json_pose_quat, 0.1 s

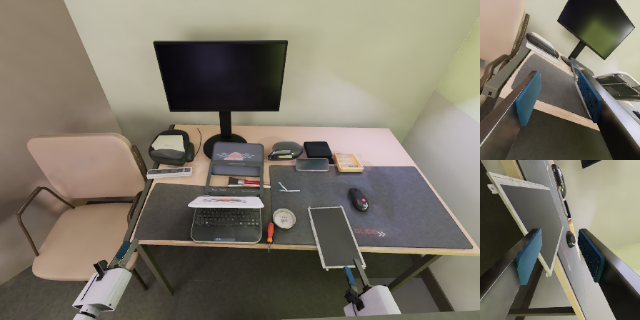R 339 -362 48, 99 -7 -14, 11 -34 93, 40. L 420 339 96, 98 -21 -5, -15 -80 58, 42. Base. Camera 59 -1 788, 73 -3 -68, -4 -100 0
{"right": {"position": [0.339, -0.362, 0.048], "rotation": [0.396, 0.633, 0.414, 0.521], "gripper": 0.040}, "left": {"position": [0.420, 0.339, 0.096], "rotation": [0.278, 0.710, 0.143, 0.631], "gripper": 0.042}, "base": [0.000, 0.000, 0.000]}

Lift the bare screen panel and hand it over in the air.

{"right": {"position": [0.322, -0.361, 0.032], "rotation": [0.469, 0.549, 0.468, 0.509]}, "left": {"rotation": [0.278, 0.710, 0.144, 0.631], "gripper": 0.041}, "base": [0.000, 0.000, -0.001]}
